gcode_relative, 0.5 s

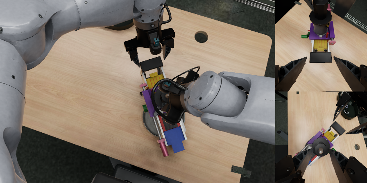R 318 12 190, 19 36 -92, 98 -16 14, 42. L 425 96 147, -26 -21 -94, -61 79 -1, 77. Camera 93 23 937, 27 9 -96, 33 -95 0

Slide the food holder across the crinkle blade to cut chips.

T1 G91 G1 X1.7 Y3.9 Z-10.0 A0.1 B0.1 C-0.1 S43.3
T2 G91 G1 X-2.9 Y-2.1 Z-9.6 A0.0 B0.0 C0.0 S78.3
